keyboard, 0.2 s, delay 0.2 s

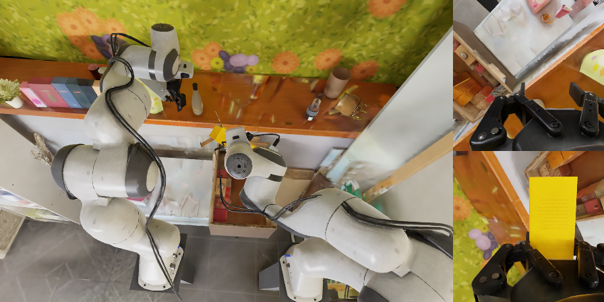R 74 824 512, 8 76 65, -53 58 -61, 61. L -209 796 698, -6 100 -4, -72 -2 70, 75. Camera 1288, 2 86 51, 100 -2 0

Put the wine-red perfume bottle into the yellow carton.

R> x41 L> a40 f32 s15 i2 q10
